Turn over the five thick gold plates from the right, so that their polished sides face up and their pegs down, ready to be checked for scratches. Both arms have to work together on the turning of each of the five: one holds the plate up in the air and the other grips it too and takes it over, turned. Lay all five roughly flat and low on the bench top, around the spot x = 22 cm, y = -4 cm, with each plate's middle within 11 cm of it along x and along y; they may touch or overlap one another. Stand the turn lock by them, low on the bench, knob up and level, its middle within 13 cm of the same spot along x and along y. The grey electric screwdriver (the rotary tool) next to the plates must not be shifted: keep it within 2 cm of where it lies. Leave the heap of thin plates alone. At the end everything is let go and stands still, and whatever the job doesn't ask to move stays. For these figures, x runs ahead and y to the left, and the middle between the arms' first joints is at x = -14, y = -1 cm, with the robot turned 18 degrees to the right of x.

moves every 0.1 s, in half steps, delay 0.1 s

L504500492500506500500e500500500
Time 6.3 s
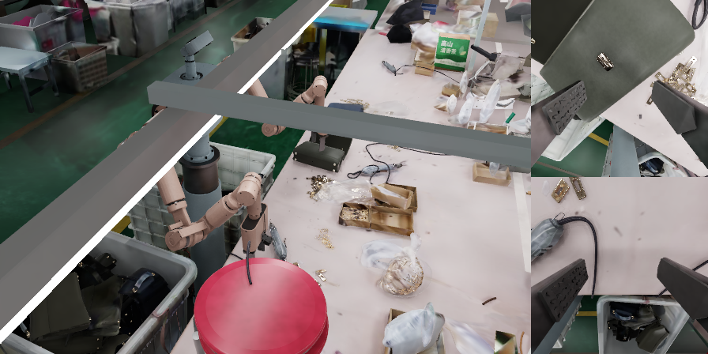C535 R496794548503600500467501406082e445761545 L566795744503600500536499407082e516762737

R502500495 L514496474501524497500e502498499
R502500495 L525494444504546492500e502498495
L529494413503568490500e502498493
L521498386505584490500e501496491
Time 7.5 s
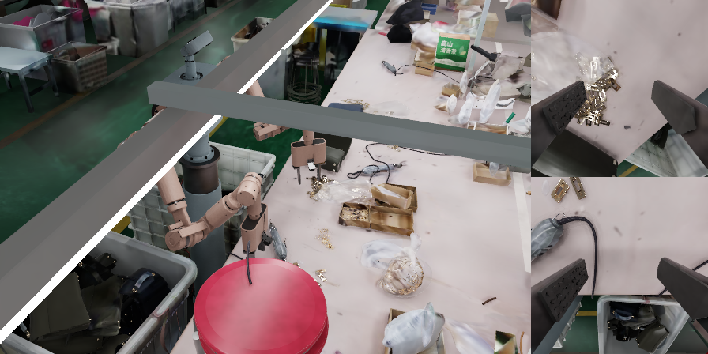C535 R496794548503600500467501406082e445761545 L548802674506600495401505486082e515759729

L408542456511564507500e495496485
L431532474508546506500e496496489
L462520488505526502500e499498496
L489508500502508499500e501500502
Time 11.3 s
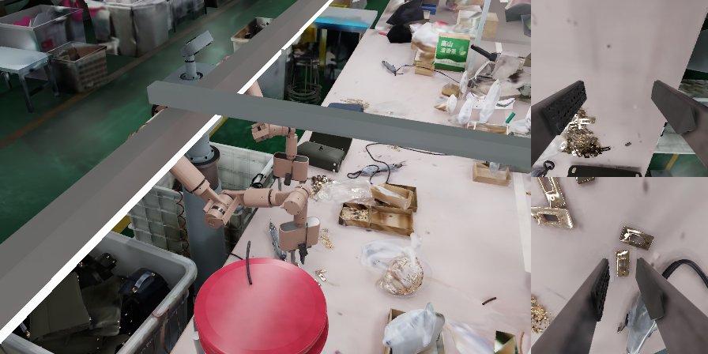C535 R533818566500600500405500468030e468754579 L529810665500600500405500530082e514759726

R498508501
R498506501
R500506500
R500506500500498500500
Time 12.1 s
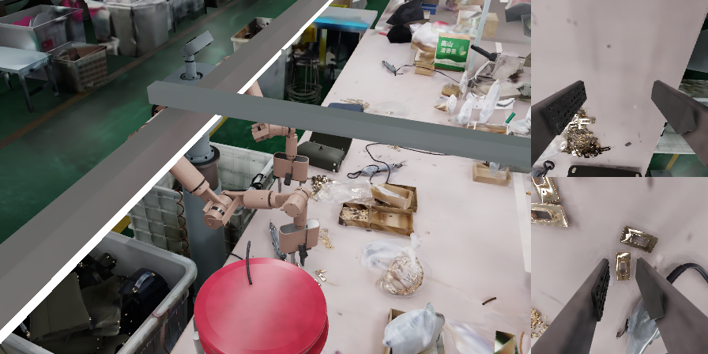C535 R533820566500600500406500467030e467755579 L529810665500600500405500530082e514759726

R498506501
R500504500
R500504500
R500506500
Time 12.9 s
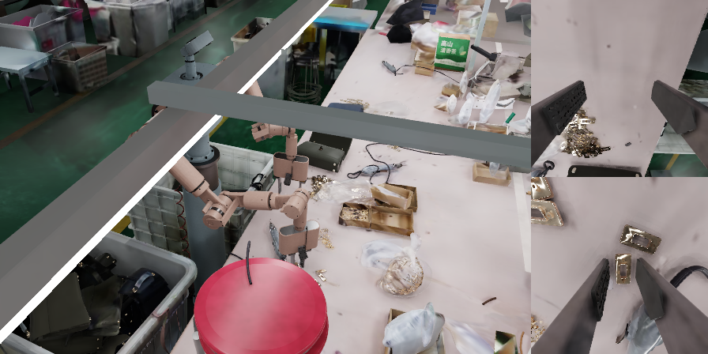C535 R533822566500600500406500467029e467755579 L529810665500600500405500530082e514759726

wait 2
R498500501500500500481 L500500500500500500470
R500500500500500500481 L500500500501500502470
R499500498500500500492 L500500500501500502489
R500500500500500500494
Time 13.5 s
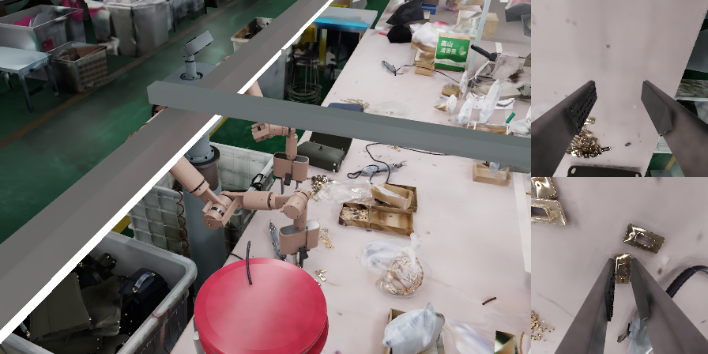C535 R534822566501600501406501466017e467755579 L529811665499600500405499531055e514758726

R500500500500500500494
R500500500500500500494
R500500500500500500504
R498490501 L500498489
R498478501 L501494478
R500476506501498497500 L499490475496500499500
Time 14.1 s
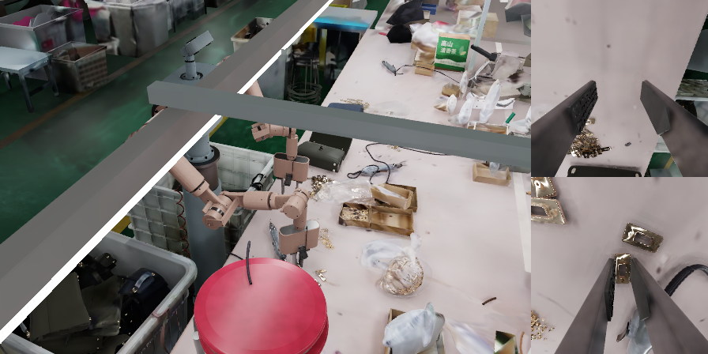C535 R533821566500600501406501466017e467755579 L529811664499600500405499530053e514758725

R501476515505496496500 L499490475e520480501
R500480519510494492500 L499492475489500504500e526484514
R501482521512492487500 L502490476483502506500
R497484520515490484500 L503492478479500507500
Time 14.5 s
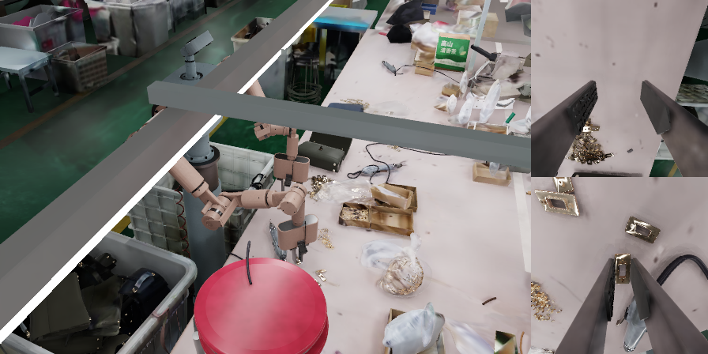C535 R533816568503600504407505464017e466756579 L528809658498600495405500531053e517755725

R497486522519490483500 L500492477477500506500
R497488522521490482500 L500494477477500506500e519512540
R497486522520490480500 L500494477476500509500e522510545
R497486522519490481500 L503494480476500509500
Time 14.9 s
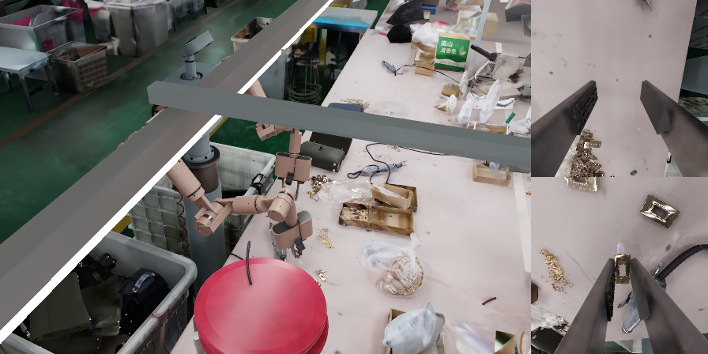C535 R533813574517596520413524457015e460763578 L528807653492597477405499531053e519758732

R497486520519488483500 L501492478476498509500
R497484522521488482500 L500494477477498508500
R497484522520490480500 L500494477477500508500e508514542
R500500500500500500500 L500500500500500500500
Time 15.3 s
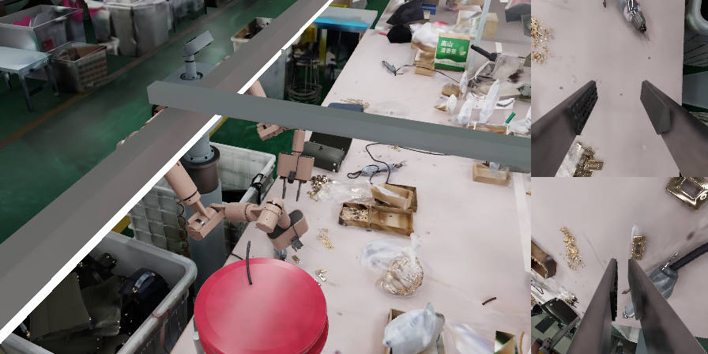C535 R533810578526590534420540455011e456767577 L529805648487591462405500531053e519762738

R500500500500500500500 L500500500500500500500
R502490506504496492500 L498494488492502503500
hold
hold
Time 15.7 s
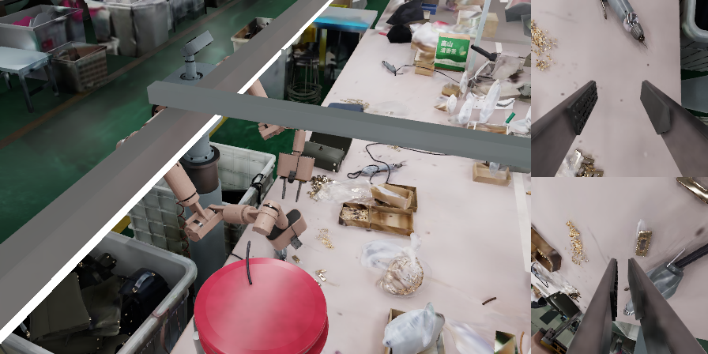C535 R533808580529588538423546454011e454769577 L528804646485589457405500531053e521762741

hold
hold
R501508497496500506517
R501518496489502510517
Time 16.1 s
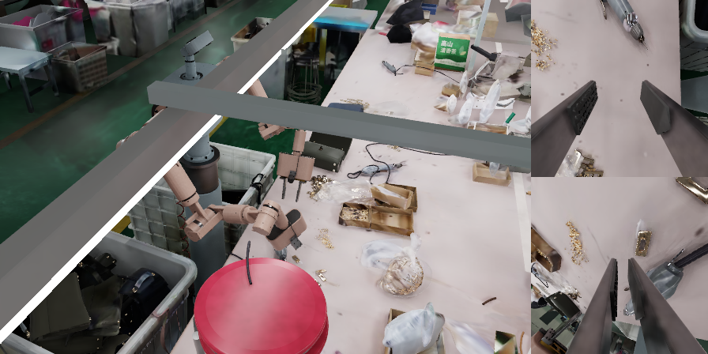C535 R533809580529588538423545454017e454769577 L528804646485589457405500531053e521762741

R501510496491502505506
R501510497488500508500
R501514496484502514500
R501510496485502512500
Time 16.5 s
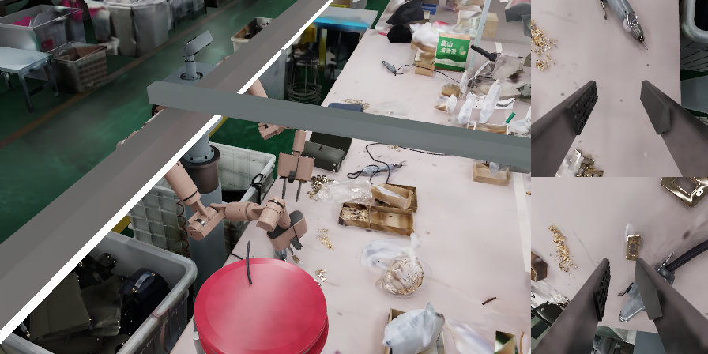C535 R532812578522593530419534452028e456767578 L528804646485589457405499531053e521762741

R501510497485502512500
R501510497485502512500
R501508497486500509500
R501508497488500508500
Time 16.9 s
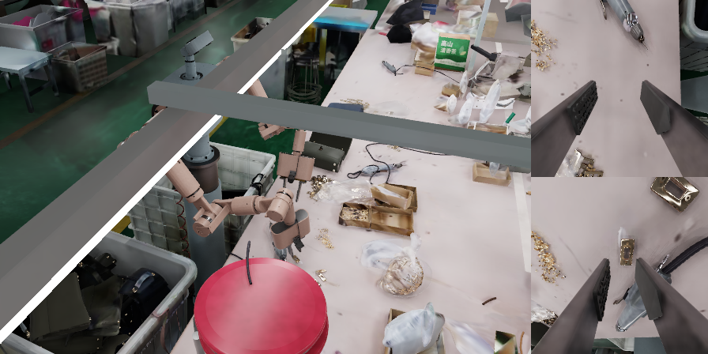C535 R532815578514597519416522451028e459764579 L528804646485589457405500531053e521762741

R501508497490502508500
R501506497490502508500
R499506498492500507500
R502504499494500506500
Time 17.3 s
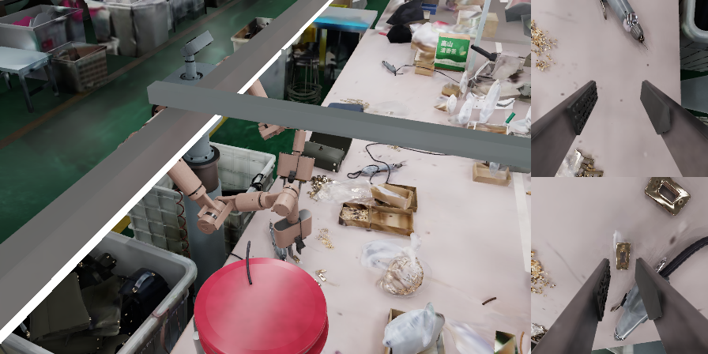C535 R531817577508599512414513450028e462762581 L528804646485589457405499531053e521762741

R501504497494502506500
R501502497493502505500
R500502500495500504500
R500504500497500503500
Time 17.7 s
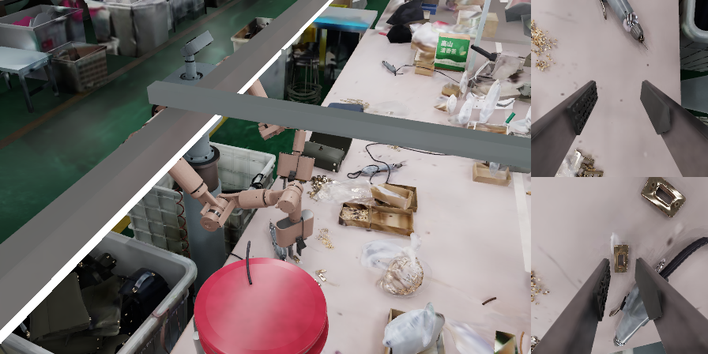C535 R531818576504600507413507451028e464760581 L528804646485589457405499531053e521762741

R502504499496500501500
R502504499496500501500
R499504498
R499502498497500503500
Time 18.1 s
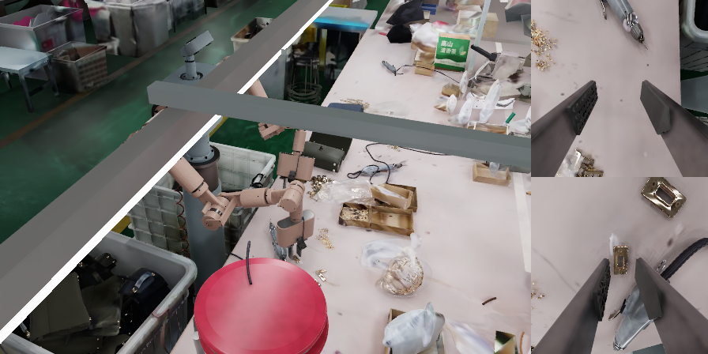C535 R531819576502600505413504451028e464759582 L528804646485589457405499531053e521762741

R499504498
R502504499496500501500
R502504499
R500504500497500503500
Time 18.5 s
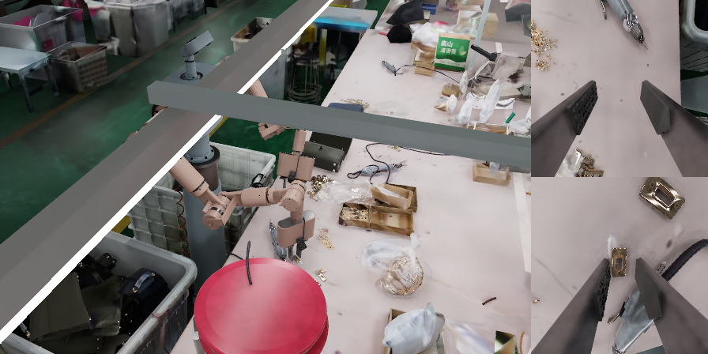C535 R531820576500600502413502451028e465758583 L528804646485589457405499531053e521762741

hold
hold
hold
hold
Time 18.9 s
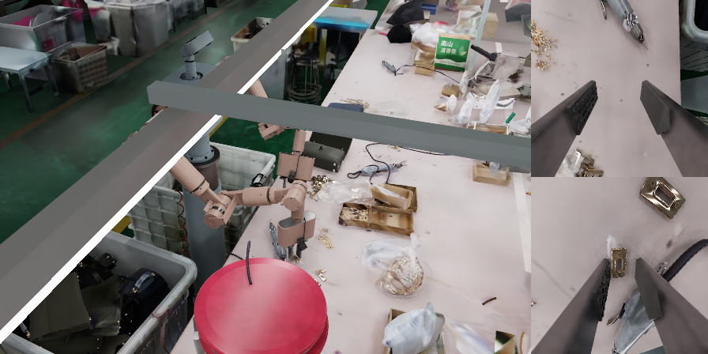C535 R531820576499600501413500451028e466757583 L528804646485589457405499531053e521762741

R502502499
R502504499
R503504501
R503504501500498500500
R502504499
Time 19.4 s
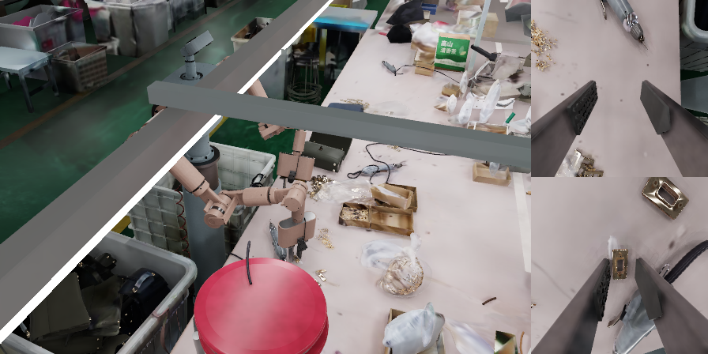C535 R532821576499600501413500451028e466757583 L528804646485589457405499531053e521762741

R502504499
R503506501500498500500
R501506502
R500504500
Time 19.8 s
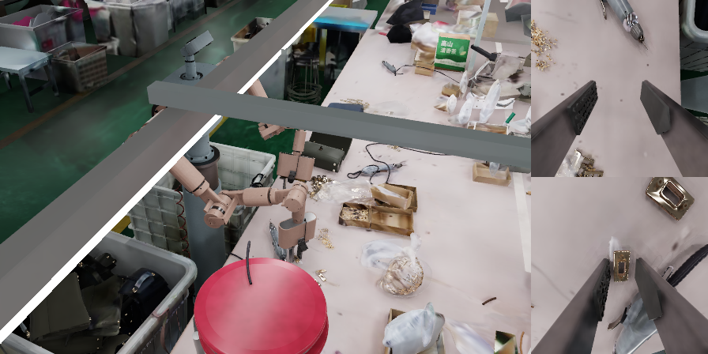C535 R532822576499600501413500450028e466757583 L528804646485589457405499531053e521762741

R502504499500498500500
R502506499
R502504499
hold
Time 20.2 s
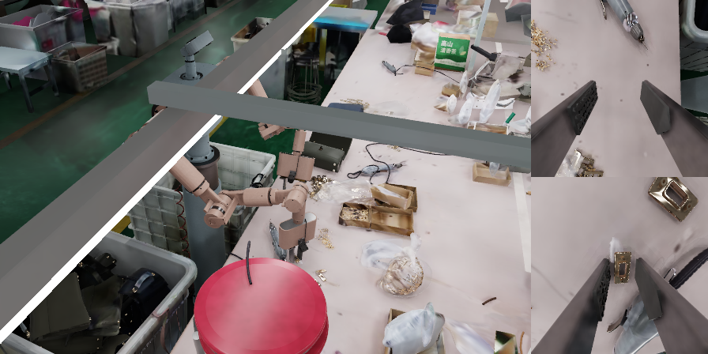C535 R532822576499600501414500449028e466757583 L528804646485589457405499531053e521762741

hold
hold
hold
R500502500499498498482
R500502500499498498482
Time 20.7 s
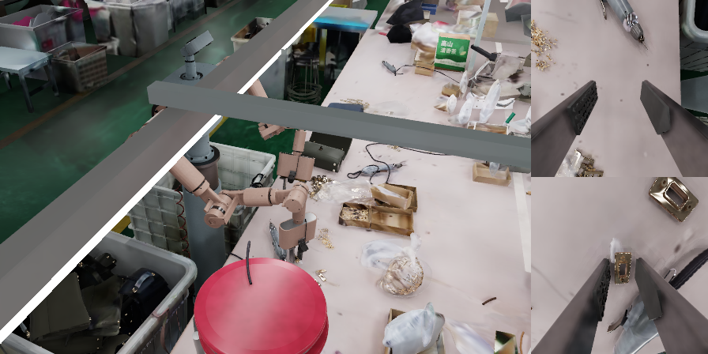C535 R532822576499600501414500449023e466757583 L528804646485589457405499531053e521762741

R500502500500500500492
R500500500500500500493
R500500500500500500493
R501488502 L499498490
R501476502 L498496482
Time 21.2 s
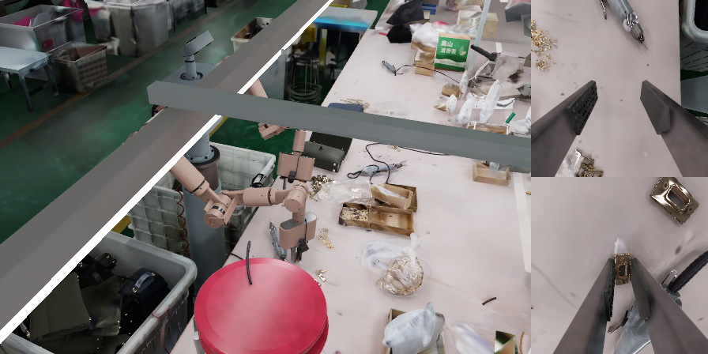C535 R533822576500600500414500448017e466757583 L528804646485589457405499531053e521762741

R498474505503498497490 L496494476
R497476510508496493490 L498494475496500499500
R496478512515494488504 L498494475488500502500e509498514
R493482515522490484500 L496496476483500506500e511504526
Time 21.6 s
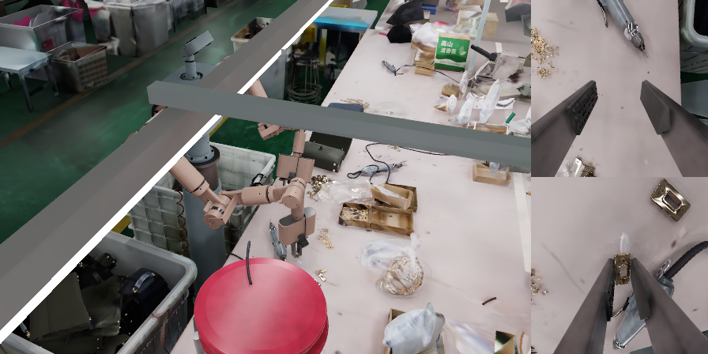C535 R533817578504600505416506446017e465758582 L527803641484588454405500531053e521761739

R493482515525490480490 L498496477481500507500
R493482515527490480490 L499496479479498507500
R493482515529490479504 L496496478479498507500
R491482516527490480500 L494496479479500507500
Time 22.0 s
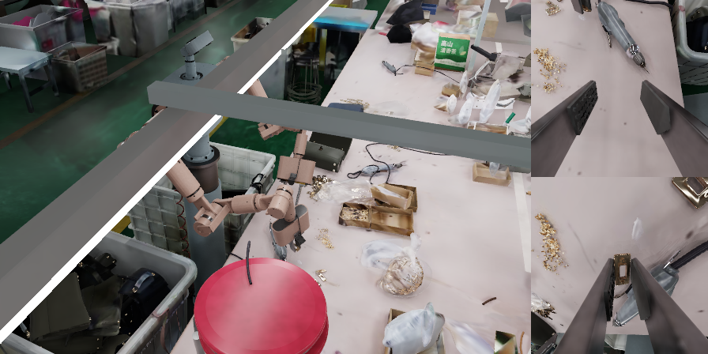C535 R532812582517595524423529442017e459765579 L527802636481579442405500531053e521764744

R491484516527490480490 L496496478479500507500e497514529
R492482518527488480490 L498496477479498507500e498514530
R491482516527488480504 L499496479479500507500
R493480517529490479500 L494496479479500507500
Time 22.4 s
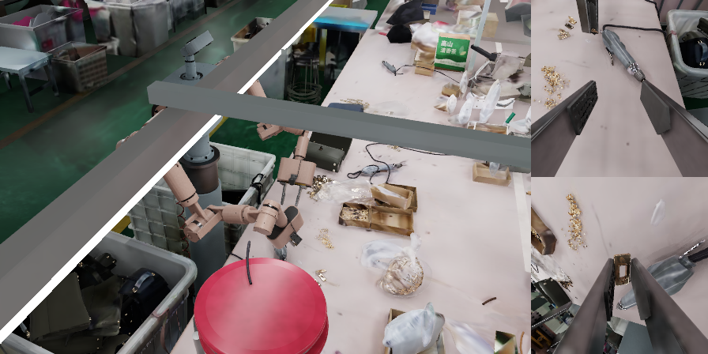C535 R531808586528585545435551444017e453770577 L526800630477568430405500531053e519768749

R493482517529490479490 L496494478479498507500
R492482518527490480490 L496492478477498508500
R491480516527490480504 L497492480477500508500
R491480516529488479500 L497492480480500509500e492510513
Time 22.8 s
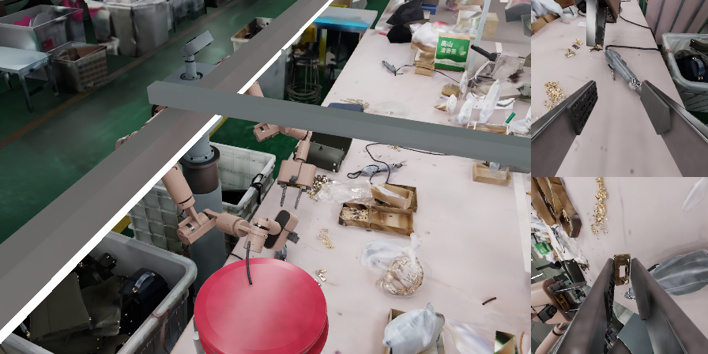C535 R530803589537568563450572451017e449773576 L526798626474554420405501531053e515772751

R493478517529488479490 L496488478478498510500e493508511
R493480517527490482490 L496486478476498509500
R493480517527488482504 L496488478476500511500
R493478515529488479500 L498486477476500511500
